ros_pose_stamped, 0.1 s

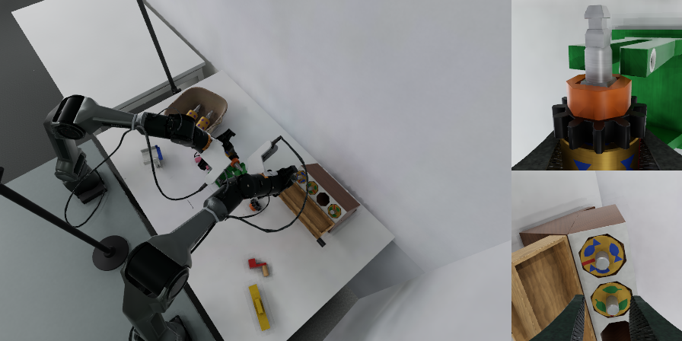R 497 -178 165, 76 -2 -65, 63 -23 74, 31. L 412 15 145, 49 -7 -87, -87 -5 -49, 40. Camera 187 -437 902, 30 41 -86, 80 -60 -1
right_pose: {position: {x: 0.4969, y: -0.1779, z: 0.1648}, orientation: {x: 0.717, y: 0.560, z: 0.319, w: 0.266}}
right_gripper: {position: 0.0309}
left_pose: {position: {x: 0.4117, y: 0.0145, z: 0.1446}, orientation: {x: -0.693, y: 0.673, z: -0.210, w: 0.150}}
left_gripper: {position: 0.0396}

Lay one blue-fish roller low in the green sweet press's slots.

right_pose: {position: {x: 0.4942, y: -0.1614, z: 0.1668}, orientation: {x: 0.807, y: 0.419, z: 0.376, w: 0.179}}
right_gripper: {position: 0.0301}
left_pose: {position: {x: 0.4134, y: 0.0183, z: 0.1438}, orientation: {x: -0.691, y: 0.675, z: -0.205, w: 0.157}}
left_gripper: {position: 0.0286}
